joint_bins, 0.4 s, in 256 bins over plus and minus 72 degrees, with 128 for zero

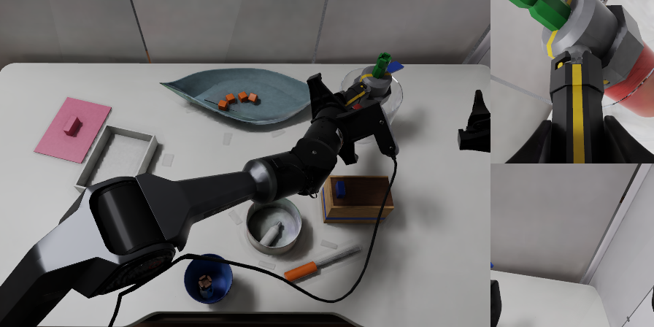R joints -22 58 -24 -25 -22 1, 326 -390 302, 96 -19 -19, -12 -93 34, 91. L joints -59 144 -112 85 30 -51, 429 -200 149, 82 -39 -42, -57 -47 -68, 28. Camera 0 -28 706, 48 0 -88, 1 -100 0

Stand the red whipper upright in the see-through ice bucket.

128 128 128 128 128 128 235 128 127 128 127 128 129 44
